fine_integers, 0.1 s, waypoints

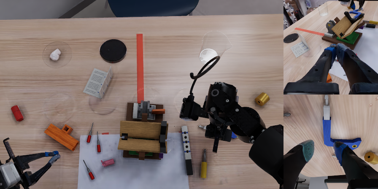R 294 -214 52, -8 -24 -97, 96 -29 -1, 29. L 222 191 151, 47 -87 -12, -88 -45 -15, 0. Camera 125 2 814, 33 -1 -94, -3 -100 0
29361,-21431,5165,23943,17758,-3141,2946,22210,19120,15137,16241,-11424,15816,0

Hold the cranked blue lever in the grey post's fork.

29443,-21496,5178,24023,17572,-3123,3046,22092,19036,15096,16166,-11418,15946,48
